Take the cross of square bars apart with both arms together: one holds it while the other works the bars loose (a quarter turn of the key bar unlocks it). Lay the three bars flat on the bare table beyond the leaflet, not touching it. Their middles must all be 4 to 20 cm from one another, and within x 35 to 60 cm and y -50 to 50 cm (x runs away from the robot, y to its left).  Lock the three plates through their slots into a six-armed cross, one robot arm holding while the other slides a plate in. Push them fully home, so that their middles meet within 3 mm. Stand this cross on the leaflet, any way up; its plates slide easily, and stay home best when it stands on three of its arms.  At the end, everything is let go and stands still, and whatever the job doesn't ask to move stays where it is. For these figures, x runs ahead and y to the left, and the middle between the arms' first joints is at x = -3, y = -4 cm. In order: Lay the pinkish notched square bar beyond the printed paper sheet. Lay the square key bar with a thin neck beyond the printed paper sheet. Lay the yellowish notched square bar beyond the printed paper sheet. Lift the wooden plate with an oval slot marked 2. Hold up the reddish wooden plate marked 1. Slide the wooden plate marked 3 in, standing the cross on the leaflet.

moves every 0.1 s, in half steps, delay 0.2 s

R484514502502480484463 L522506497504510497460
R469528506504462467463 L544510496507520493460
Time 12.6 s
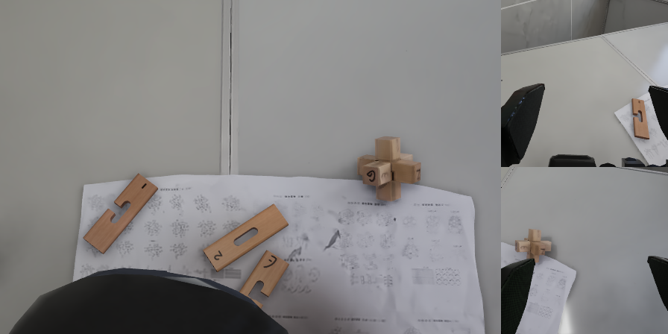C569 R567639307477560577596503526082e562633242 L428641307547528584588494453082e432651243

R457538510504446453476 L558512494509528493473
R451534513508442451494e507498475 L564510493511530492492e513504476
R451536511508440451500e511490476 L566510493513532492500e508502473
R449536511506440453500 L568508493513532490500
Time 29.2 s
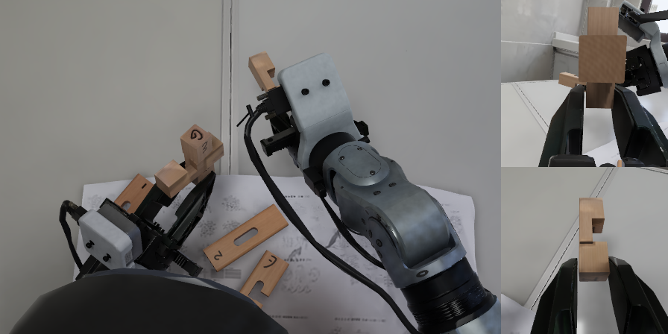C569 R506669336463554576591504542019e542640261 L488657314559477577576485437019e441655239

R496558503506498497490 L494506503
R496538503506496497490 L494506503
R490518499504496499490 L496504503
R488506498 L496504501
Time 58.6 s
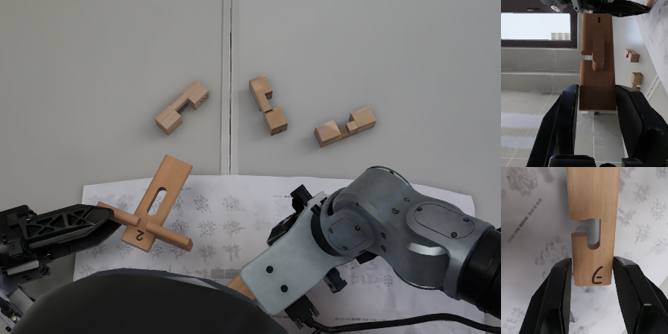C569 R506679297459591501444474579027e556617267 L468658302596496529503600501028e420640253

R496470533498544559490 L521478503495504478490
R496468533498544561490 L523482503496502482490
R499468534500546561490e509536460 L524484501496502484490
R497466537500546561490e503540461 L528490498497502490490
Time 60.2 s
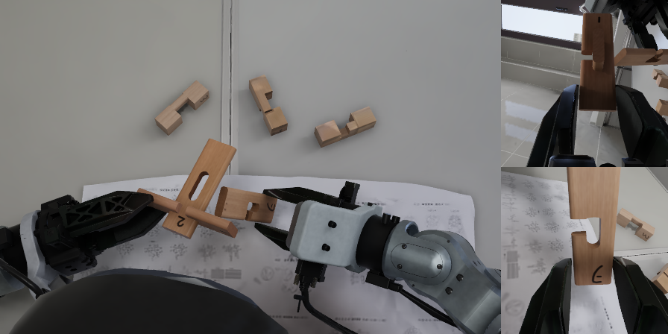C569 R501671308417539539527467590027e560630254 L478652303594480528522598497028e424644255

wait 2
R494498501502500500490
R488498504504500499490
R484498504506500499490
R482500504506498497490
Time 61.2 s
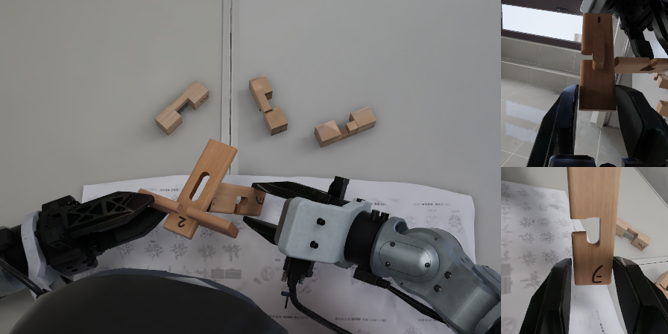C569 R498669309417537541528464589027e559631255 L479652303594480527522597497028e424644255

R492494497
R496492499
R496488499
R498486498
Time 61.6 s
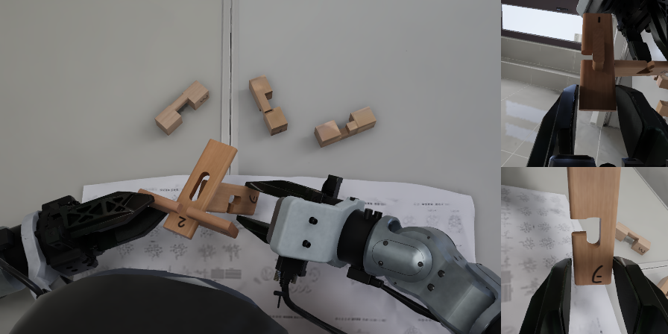C569 R496668309417537541527464589027e559631255 L479652303594480527522597497028e424644255

R500488500502500502490
R498490500505500507490
R493492505510498517490
R491494509513498522490
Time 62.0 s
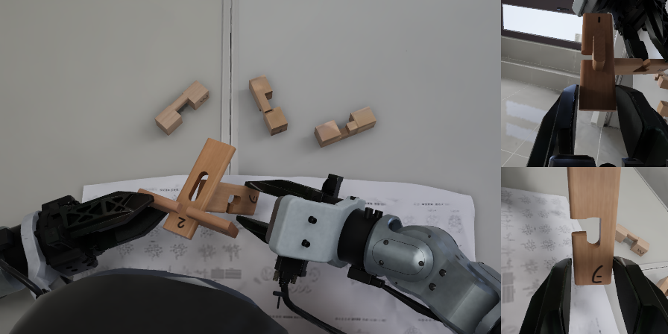C569 R496667308417538541527464589027e559630255 L479652303594479527523597497028e424644255

R490494513513498522490
R489494512513498518490
R491496511510498515490
R493498505504498514490
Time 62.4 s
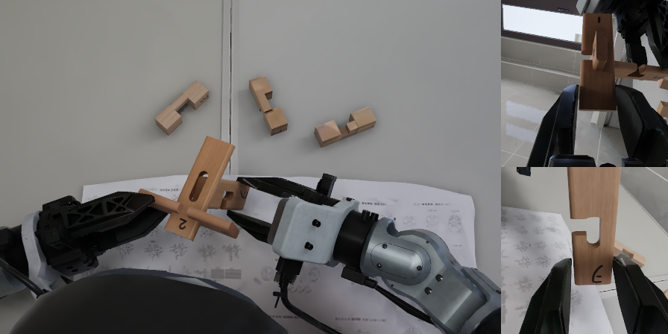C569 R494666310412524542531463587027e556634255 L479652302594479527522597497028e424644255

R494500501500500512490
R497500496489502510490
R499500494483504506490
R499502492479504507490
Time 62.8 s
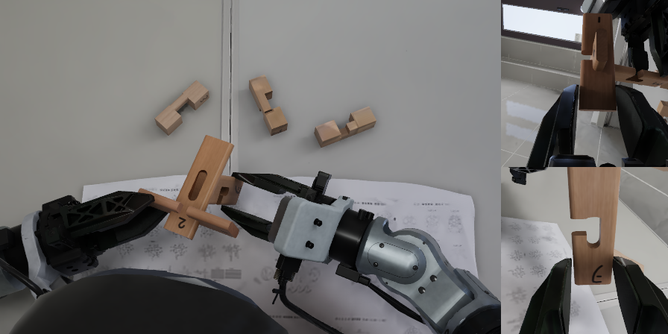C569 R493666310411517542534464587027e553637255 L479652303594479527522597497028e424644255

R497502490481504509490
R495504493483504508490
R493504493483504508490
R495502493483504506490
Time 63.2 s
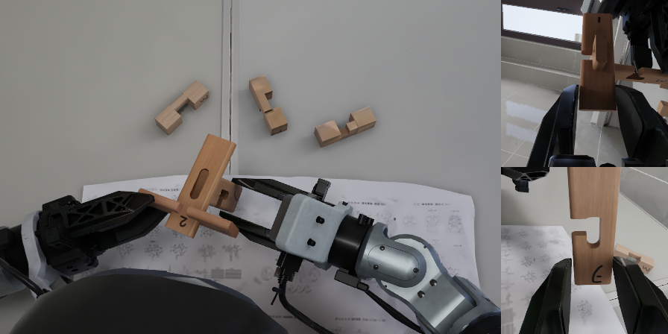C569 R492666309411518542537475589027e554637254 L479652303594479527522597497028e424644255

R497500490485504506490
R497494490489502506490
R492492489490500503490
R491490491492500503490
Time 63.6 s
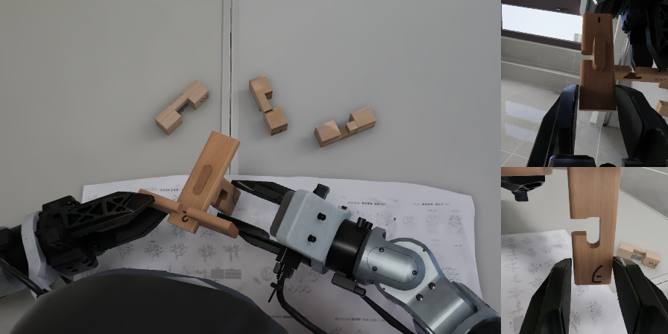C569 R492666308411517543541484590027e554637253 L479652302594480527522597496028e424644255

R490490489492500503490e505500491
R490490489492500503490
R493488491492500501490
R493488493494498501490
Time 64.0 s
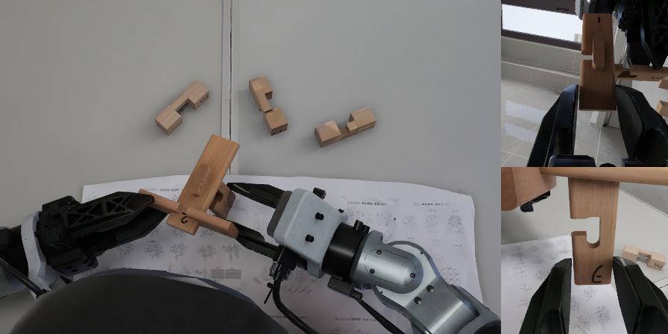C569 R491664307411517543542489590027e556636252 L479652302594480527522597496028e424644255

R493486493494496503490
R491484495496492503490
R494488497498494500490
R494490497
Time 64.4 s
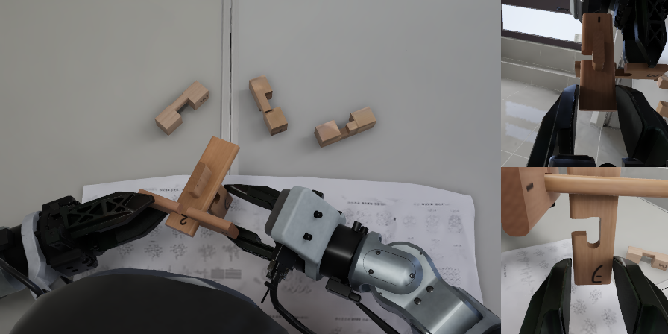C569 R490662306411518542542493591027e556636252 L479652302594479527522597497028e424644255

R495492493498498500490
R492494489490500503490
R492498485485502506490
R492500487487502506490
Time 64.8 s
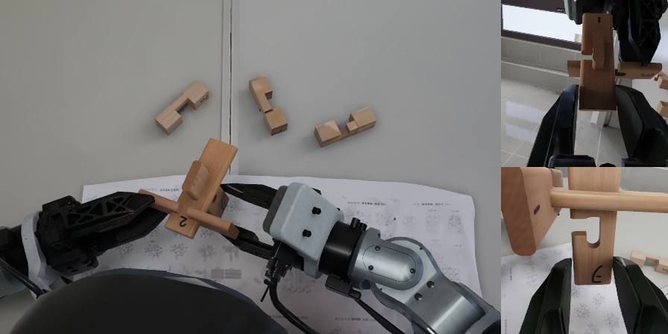C569 R489661306410518540540495591027e557635252 L479652302594479527522597497028e424644255

R494504487487500506490
R494504483487500506490
R494504485488500504490
R494504487494500501490
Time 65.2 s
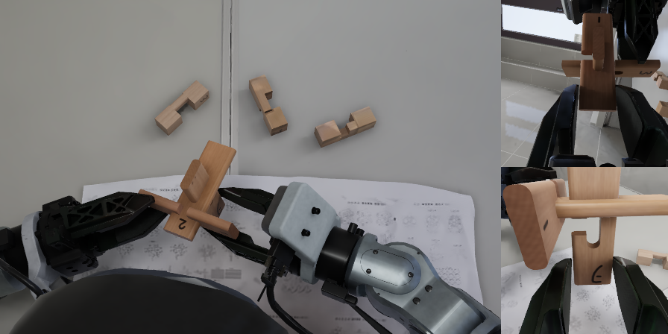C569 R488660304410517541542503591027e557635252 L479652302594480527522597496028e424644255

R497504490
R497504492
R497504492
R497504492
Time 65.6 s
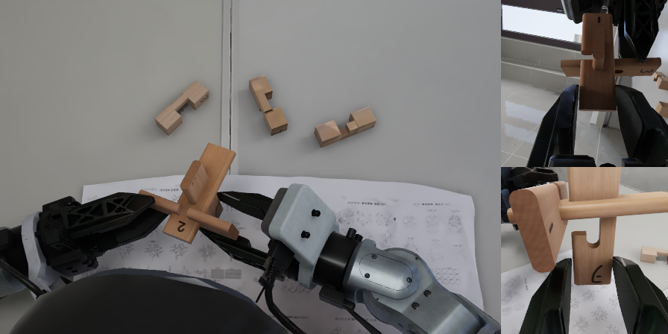C569 R488660303411517542543506590027e558635251 L479652302594480527522597496028e424644255

R497504492
R499504496
R500504498
hold
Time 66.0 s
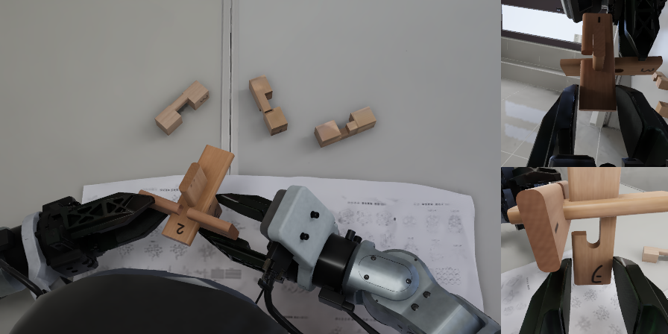C569 R488660303411517541543507590027e558635251 L479652302594480527522597496028e424644255

hold
R498498498
R496494499504502497490
R496490499
R498488498
R496490499
R490490499
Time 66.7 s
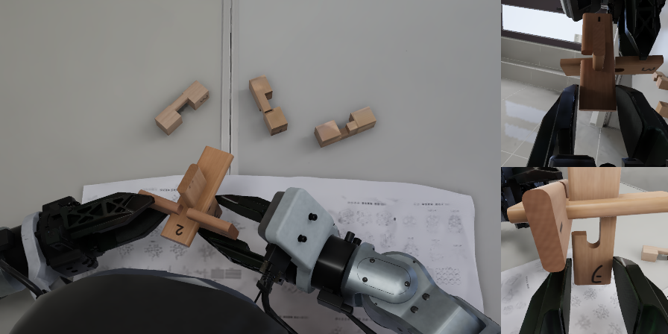C569 R488660303411519542544505590027e558634251 L479652302594480527522597496028e424644255

R494490497
R497490494
R495490495
R490494497
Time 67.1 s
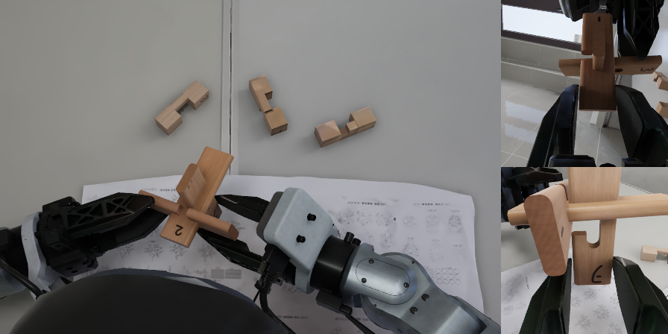C569 R488660302412519543544505589027e558634251 L479652302594479527522597496028e424644255

R492496497504498501490
R495496495
R497494496
R497494496
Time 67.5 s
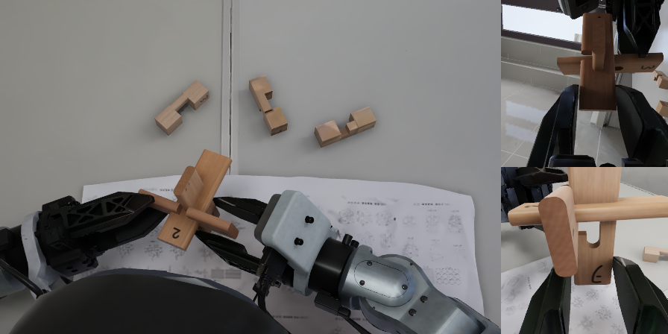C569 R487660302411519542544505590027e558634250 L479652302594480527522597496028e424644255

R498494498
R498494498
R498494498
R498494498
R498494498
R498494498
R498496500
R498496500
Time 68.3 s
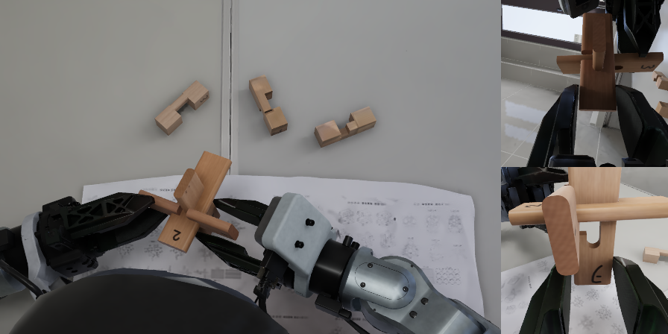C569 R487660302411519542544504590027e559634250 L479652302594480527522597496028e424644255

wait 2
R498498498506500499490
R495500495510498497490
R493500491512498496490
R492502489513498494490
R494502489510498497490
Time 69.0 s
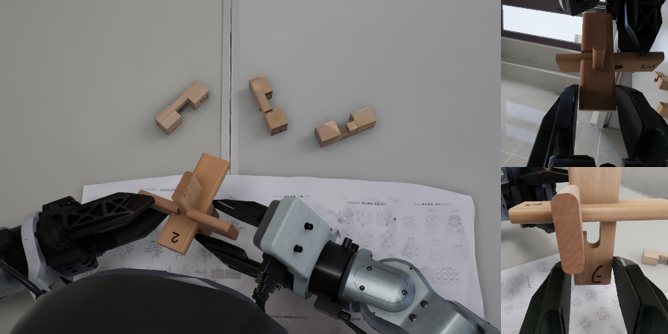C569 R487659301411518542543500590027e559634250 L479652302594479527522597496028e424644255

R497502490506500497490
R497500492
R497502494
R497500496
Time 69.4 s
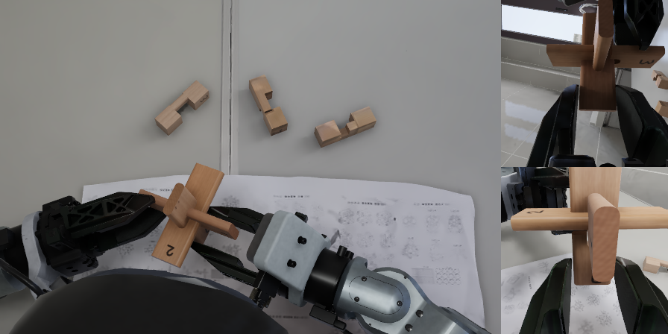C569 R486658299411516542542495591027e559634249 L479652302594480527522598496028e424644255

R498496498
R498494500
R498492500
R498494502
